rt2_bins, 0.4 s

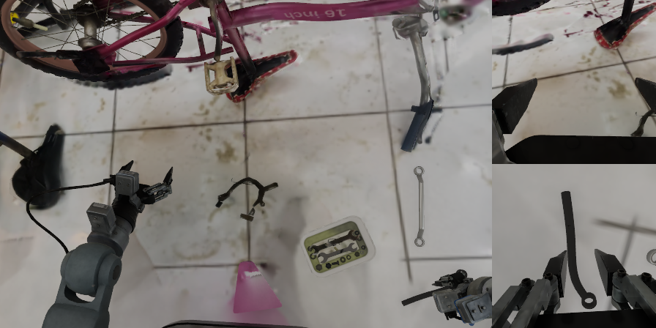R 143 -490 65, -5 18 -98, 95 32 1, 33. L 429 215 247, 82 -12 -56, -15 -99 -1, 101. Camera 230 -118 1084, 23 12 -97, 3 -99 -12

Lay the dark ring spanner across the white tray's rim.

0 124 117 120 129 130 127 170 128 128 128 128 128 128 0
